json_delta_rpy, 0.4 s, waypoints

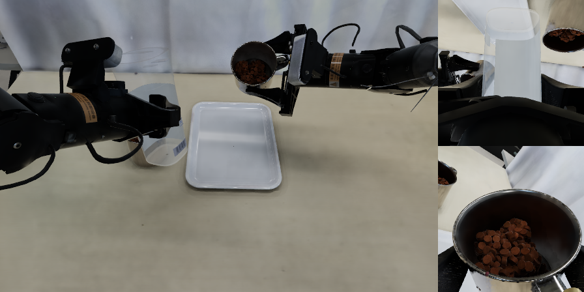R 490 -78 176, 42 86 -29, 77 -17 61, 79. L 342 93 193, 72 -42 -55, 33 91 -27, 67. Camera 5 3 492, 67 -2 -74, 0 -100 3

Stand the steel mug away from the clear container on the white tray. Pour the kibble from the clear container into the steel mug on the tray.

{"right": {"position": {"x": -19.9, "y": 54.7, "z": 24.9}, "rotation": {"roll": -4.3, "pitch": -12.7, "yaw": 16.5}, "grip": 0.39}, "left": {"position": {"x": -25.5, "y": -57.1, "z": -5.5}, "rotation": {"roll": -2.0, "pitch": 19.3, "yaw": -0.5}, "grip": 0.27}}
